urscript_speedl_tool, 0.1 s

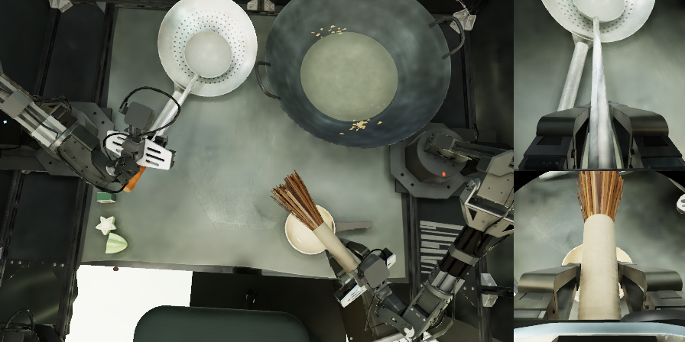R 183 893 26, -56 44 70, 78 0 63, 33. L -224 890 286, 27 74 61, 94 -5 -35, 13. Camera 1012, 1 98 22, 100 -1 0

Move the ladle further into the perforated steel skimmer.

speedl(in_tool([0.000, 0.000, 0.000, 0.00, 0.00, 0.00]), a=5) # right
rq_move(255) # right
speedl(in_tool([0.044, -0.063, -0.042, -0.22, -0.04, -0.33]), a=5) # left
rq_move(255) # left
